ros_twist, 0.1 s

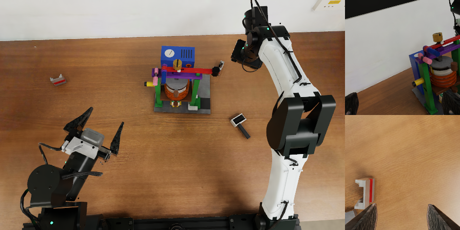R 549 -248 116, 39 -11 -91, -40 -91 -6, 46. L 268 185 277, 91 -41 -1, -40 -88 -24, 82. Camera 70 30 787, 37 -2 -93, -3 -100 1

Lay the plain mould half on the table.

right_twist: {linear: {x: 0.024, y: 0.070, z: -0.045}, angular: {x: -0.10, y: -0.10, z: -0.01}}
right_gripper: {position: 0.046}
left_twist: {linear: {x: 0.000, y: 0.000, z: 0.000}, angular: {x: 0.00, y: 0.00, z: 0.00}}
left_gripper: {position: 0.083}
